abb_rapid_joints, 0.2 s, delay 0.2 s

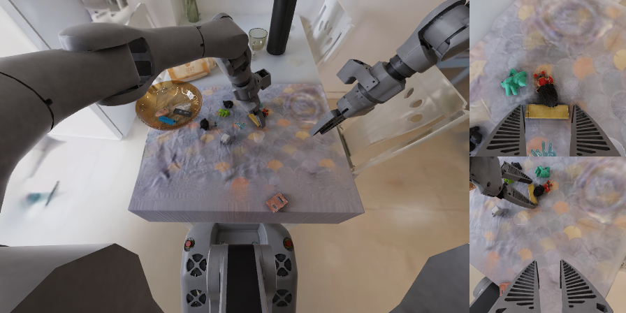R joints 20 -76 -72 -104 112 -79 -9, 435 -253 141, 3 34 -94, 40 -86 -31, 43. L joints -22 10 88 -59 -65 59 -11, 601 -68 19, 19 -28 -94, -83 -56 0, 91. Base. Head 0 60. Camera 50 26 633, 51 -1 -86, 0 -100 0
T_ROB_R: MoveAbsJ [20.1,-76.2,-71.7,-103.6,111.8,-79.4,-9.0], vmax, fine, tool0;
T_ROB_R: g_MoveTo 43.2;
T_ROB_L: MoveAbsJ [-21.6,9.7,87.9,-58.9,-64.6,59.4,-10.7], vmax, fine, tool0;
T_ROB_L: g_MoveTo 91.3;
Set_base [0.0,0.0,0.0];
Set_head [0.0,59.7];

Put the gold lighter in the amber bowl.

T_ROB_R: g_MoveTo 44.2;
T_ROB_L: MoveAbsJ [-21.6,9.9,87.9,-59.4,-64.6,59.4,-10.4], vmax, fine, tool0;
T_ROB_L: g_MoveTo 71.9;
Set_base [0.0,0.1,0.0];
